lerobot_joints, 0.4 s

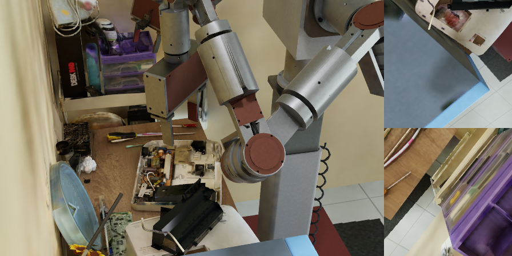R joints 128 -59 -93 -116 45 130 -17, 396 -414 310, 27 4 -96, 62 -77 14, 84. L joints -152 -61 125 -115 -84 135 -29, 424 415 522, -4 -2 -100, -68 -73 5, 84. Torso joints 168. Base. Camera 587 1343 1158, -16 -81 -56, -98 20 0
{"right_j1.pos": 127.8, "right_j2.pos": -58.6, "right_j3.pos": -93.0, "right_j4.pos": -115.5, "right_j5.pos": 44.6, "right_j6.pos": 130.5, "right_j7.pos": -17.2, "right_grip.pos": 100, "left_j1.pos": -151.8, "left_j2.pos": -61.4, "left_j3.pos": 124.6, "left_j4.pos": -114.9, "left_j5.pos": -83.6, "left_j6.pos": 135.4, "left_j7.pos": -29.4, "left_grip.pos": 100, "t1.pos": 168.0, "forward.pos": 0.0, "left.pos": 0.0, "turn_left.pos": 0.0}

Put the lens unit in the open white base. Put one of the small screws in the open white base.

{"right_j1.pos": 127.8, "right_j2.pos": -58.6, "right_j3.pos": -93.0, "right_j4.pos": -115.5, "right_j5.pos": 44.6, "right_j6.pos": 130.5, "right_j7.pos": -17.2, "right_grip.pos": 100, "left_j1.pos": -151.8, "left_j2.pos": -61.5, "left_j3.pos": 124.6, "left_j4.pos": -114.9, "left_j5.pos": -83.5, "left_j6.pos": 135.4, "left_j7.pos": -29.4, "left_grip.pos": 100, "t1.pos": 168.0, "forward.pos": 17.1, "left.pos": -4.5, "turn_left.pos": 0.0}
